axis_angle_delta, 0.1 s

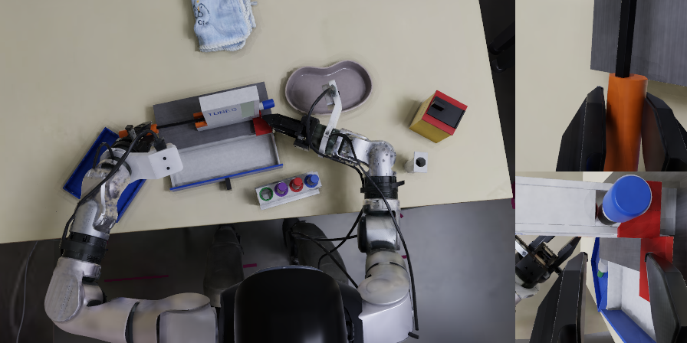R 337 -6 78, 43 89 -16, 4 -20 -98, 28. L 336 223 73, 70 -29 -66, -70 -9 -71, 18. Camera 114 31 921, 15 -1 -99, -7 -100 0

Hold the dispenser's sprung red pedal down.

right position: 1.5 -0.9 0.5; rotation: 0.60 0.04 -0.80 7.2; gripper: 2.8
left position: -0.3 2.0 0.2; rotation: -0.50 0.83 0.24 0.5; gripper: 0.0
